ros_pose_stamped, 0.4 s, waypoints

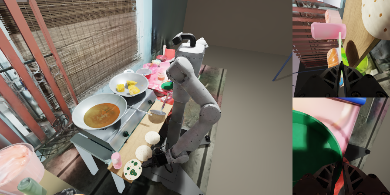R 120 -434 238, -21 -4 -98, -94 -25 22, 9. L 65 578 257, 77 59 -24, -19 -15 -97, 4. Camera -119 907 1103, 33 -71 -62, -91 -42 0
right_pose: {position: {x: 0.1200, y: -0.4339, z: 0.2385}, orientation: {x: 0.787, y: -0.608, z: -0.074, w: 0.080}}
right_gripper: {position: 0.0087}
left_pose: {position: {x: 0.0651, y: 0.5782, z: 0.2573}, orientation: {x: -0.707, y: 0.349, z: -0.272, w: 0.552}}
left_gripper: {position: 0.0035}

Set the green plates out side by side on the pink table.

right_pose: {position: {x: 0.1216, y: -0.4345, z: 0.2399}, orientation: {x: 0.788, y: -0.605, z: -0.075, w: 0.087}}
right_gripper: {position: 0.0000}
left_pose: {position: {x: 0.0651, y: 0.5781, z: 0.2572}, orientation: {x: -0.707, y: 0.349, z: -0.272, w: 0.552}}
left_gripper: {position: 0.0000}
